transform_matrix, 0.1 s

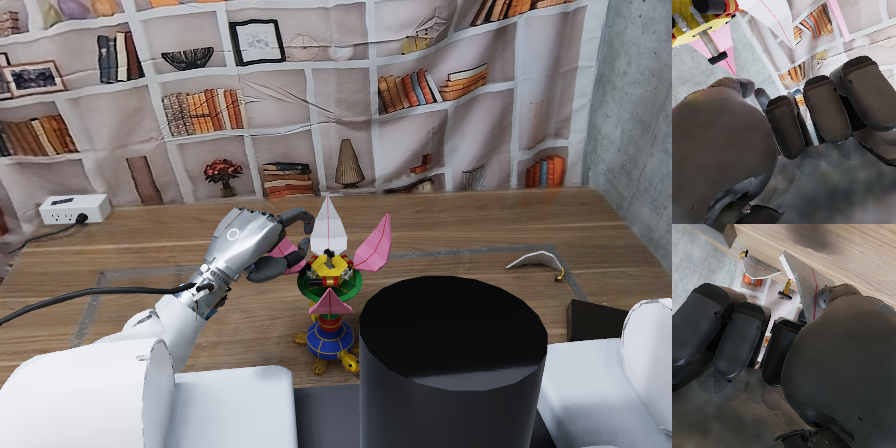R 380 -265 60, 67 -10 -73, -65 39 -65, 2, tips -26 -165 220, -24 -173 221, -7 -148 128, 12 -151 122, 32 -151 116. L 503 41 272, 51 -75 -43, 57 -7 82, 4, tips -35 160 224, -36 171 225, -12 147 136, 10 150 133, 29 151 125. Camera -204 71 813, 80 -8 -59, -10 -99 0
right matrix: -0.351 -0.651 0.673 0.380 -0.915 0.390 -0.100 -0.265 -0.197 -0.651 -0.733 0.060; gripper: 0.002; thumb: -0.026 -0.165 0.220; index: -0.024 -0.173 0.221; middle: -0.007 -0.148 0.128; ring: 0.012 -0.151 0.122; little: 0.032 -0.151 0.116
left matrix: 0.641 0.573 0.511 0.503 0.661 -0.075 -0.746 0.041 -0.389 0.816 -0.427 0.272; gripper: 0.004; thumb: -0.035 0.160 0.224; index: -0.036 0.171 0.225; middle: -0.012 0.147 0.136; ring: 0.010 0.150 0.133; little: 0.029 0.151 0.125

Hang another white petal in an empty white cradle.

right matrix: -0.310 -0.694 0.650 0.400 -0.922 0.387 -0.027 -0.265 -0.232 -0.608 -0.759 0.101; gripper: 0.000; thumb: -0.027 -0.165 0.221
left matrix: 0.641 0.573 0.511 0.503 0.662 -0.076 -0.745 0.042 -0.388 0.816 -0.428 0.272; index: -0.036 0.172 0.225; ring: 0.010 0.149 0.133
